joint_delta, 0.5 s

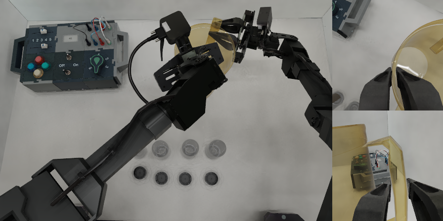R joints -2 51 -17 -82 -78 54, 575 -103 199, 27 96 1, 96 -27 0, 21. L joints -46 25 -20 -149 -77 100, 437 -3 259, 46 24 -85, 47 -88 0, 6. Camera 165 -3 835, 26 5 -96, 2 -100 -4

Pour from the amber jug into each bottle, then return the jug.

R513506479502512516479 L511506463488475521494
